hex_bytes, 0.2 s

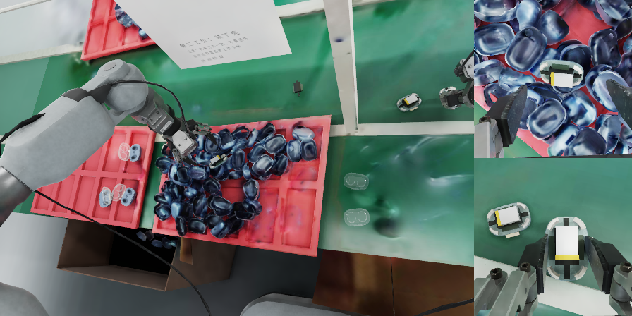R 237 801 359, -10 89 45, 99 4 14, 36. L -367 714 258, 14 97 -18, -74 -2 -67, 71. Camera 861, -35 89 29, 93 36 0

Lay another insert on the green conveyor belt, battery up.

81181C8627DE8027F3C0E7FD8068018008008004B2
